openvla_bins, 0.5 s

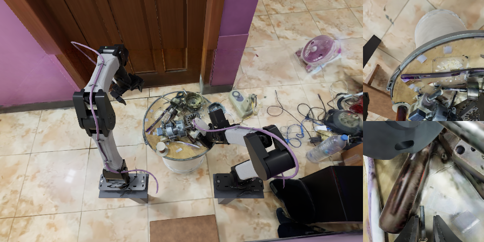R 80 82 1013, -54 19 82, 50 -71 49, 11. L -223 -111 959, 15 52 84, 69 -66 29, 89. Camera 968, -2 -45 -89

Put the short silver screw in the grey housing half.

128 128 128 127 128 128 0 128 128 128 128 128 128 255
